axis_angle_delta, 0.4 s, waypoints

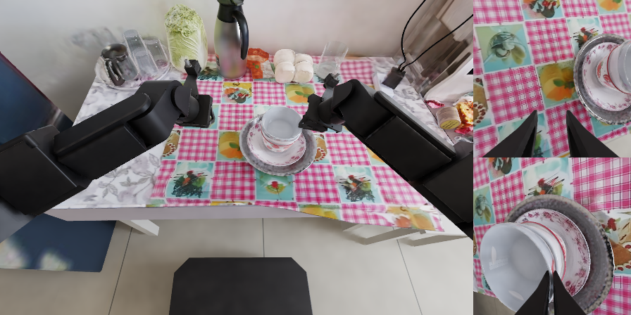R 587 -162 133, 32 36 -88, -12 -90 -41, 4. L 576 99 172, 43 -32 -84, -26 -94 23, 31. Base. Camera 218 25 591, 50 -1 -87, 0 -100 1

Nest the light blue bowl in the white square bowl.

right position: 0.2 0.0 -0.3; rotation: 0.60 -0.80 0.01 0.5; gripper: 0.0
left position: 0.0 0.0 0.0; rotation: 0.22 -0.96 -0.18 0.1; gripper: 3.1
base: 0.0 0.0 0.0
